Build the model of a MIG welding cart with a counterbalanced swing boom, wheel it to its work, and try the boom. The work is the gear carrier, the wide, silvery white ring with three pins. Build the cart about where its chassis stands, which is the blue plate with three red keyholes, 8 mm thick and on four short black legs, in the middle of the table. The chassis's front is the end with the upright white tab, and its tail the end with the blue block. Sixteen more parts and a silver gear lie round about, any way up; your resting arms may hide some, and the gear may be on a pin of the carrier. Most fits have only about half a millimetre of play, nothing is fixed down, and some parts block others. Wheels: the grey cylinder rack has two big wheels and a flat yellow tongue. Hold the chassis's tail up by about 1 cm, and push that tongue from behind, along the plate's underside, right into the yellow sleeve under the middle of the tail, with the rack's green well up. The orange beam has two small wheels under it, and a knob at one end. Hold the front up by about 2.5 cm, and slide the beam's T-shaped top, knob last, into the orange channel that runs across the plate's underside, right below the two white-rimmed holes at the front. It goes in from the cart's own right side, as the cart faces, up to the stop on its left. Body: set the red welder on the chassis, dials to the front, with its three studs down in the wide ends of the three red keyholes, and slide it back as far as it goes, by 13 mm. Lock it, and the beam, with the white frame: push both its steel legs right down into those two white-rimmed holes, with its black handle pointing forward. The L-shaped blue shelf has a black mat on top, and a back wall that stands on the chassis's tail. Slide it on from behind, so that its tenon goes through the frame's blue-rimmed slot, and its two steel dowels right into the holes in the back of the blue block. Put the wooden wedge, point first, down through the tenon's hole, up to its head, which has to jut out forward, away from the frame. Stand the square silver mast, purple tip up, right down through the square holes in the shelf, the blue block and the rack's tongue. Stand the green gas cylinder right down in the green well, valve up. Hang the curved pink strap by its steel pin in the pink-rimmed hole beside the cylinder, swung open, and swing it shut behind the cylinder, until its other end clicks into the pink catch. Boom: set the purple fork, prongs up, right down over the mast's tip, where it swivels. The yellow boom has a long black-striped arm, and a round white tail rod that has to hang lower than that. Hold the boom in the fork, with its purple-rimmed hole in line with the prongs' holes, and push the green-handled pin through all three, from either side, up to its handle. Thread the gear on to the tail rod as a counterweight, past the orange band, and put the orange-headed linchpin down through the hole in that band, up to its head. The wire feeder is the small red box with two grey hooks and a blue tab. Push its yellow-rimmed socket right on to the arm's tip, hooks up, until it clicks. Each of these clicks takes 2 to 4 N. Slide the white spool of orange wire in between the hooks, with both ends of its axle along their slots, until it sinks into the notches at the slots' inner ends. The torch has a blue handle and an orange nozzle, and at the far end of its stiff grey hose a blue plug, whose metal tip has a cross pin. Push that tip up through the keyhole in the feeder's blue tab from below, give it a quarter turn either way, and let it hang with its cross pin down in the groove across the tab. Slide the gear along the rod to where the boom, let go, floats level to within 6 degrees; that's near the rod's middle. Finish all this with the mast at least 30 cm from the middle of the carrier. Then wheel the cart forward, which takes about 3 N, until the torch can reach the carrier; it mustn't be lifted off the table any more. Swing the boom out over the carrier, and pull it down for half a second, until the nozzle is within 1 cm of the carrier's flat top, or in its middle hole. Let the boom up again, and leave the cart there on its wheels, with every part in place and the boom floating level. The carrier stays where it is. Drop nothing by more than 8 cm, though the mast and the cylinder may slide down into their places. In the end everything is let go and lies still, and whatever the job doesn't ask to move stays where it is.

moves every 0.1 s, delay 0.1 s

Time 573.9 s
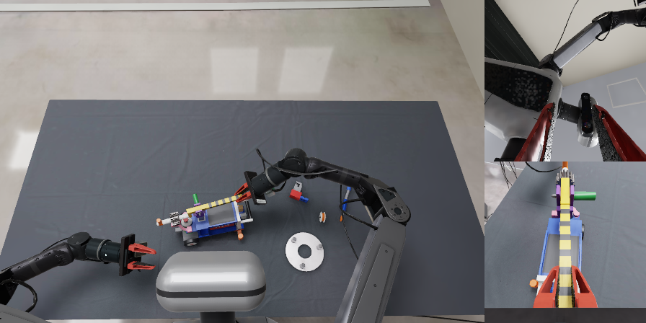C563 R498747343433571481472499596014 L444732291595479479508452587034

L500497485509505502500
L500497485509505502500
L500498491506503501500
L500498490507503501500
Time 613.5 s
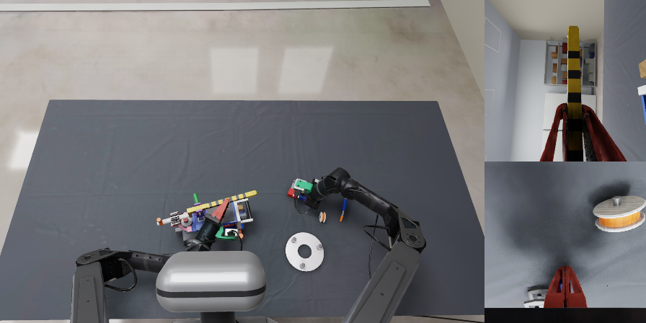C563 R568800360477597508461498408000 L493744340549499587503600499012

R500472501
R503466502
R504465501
R503478501
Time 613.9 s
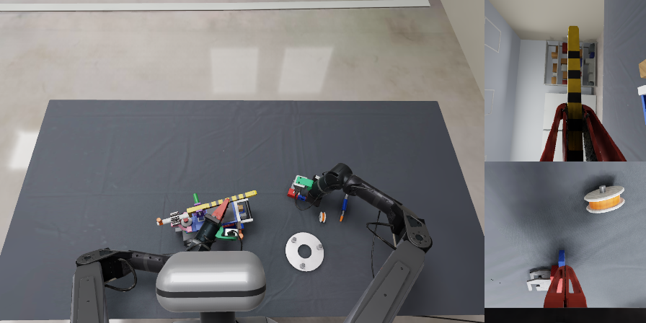C563 R567791360477597507461498408000 L493744340549499587503600499012

R503491502
R502499500
hold
hold
R502500499
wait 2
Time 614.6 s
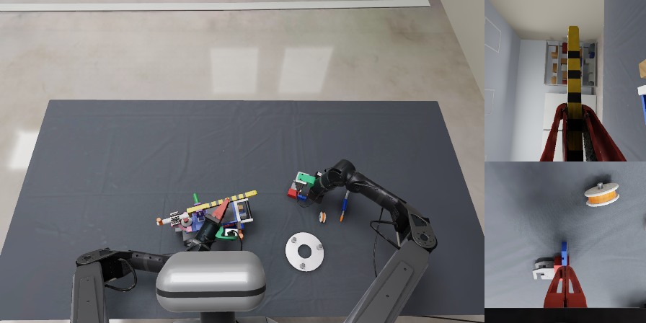C563 R567786360477597508461499408000 L493744340549499587503600499012

hold
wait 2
R500500500500500500534
R500500500500500500534
R500500500500500500525
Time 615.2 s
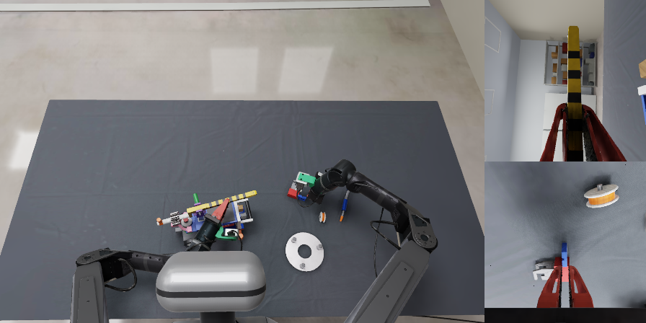C563 R568786360477597508461499408009 L493744340549499587503600499012

R500499500500500500507
hold
hold
hold
hold
R499500500
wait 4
R502504499
R507511497
R510514496
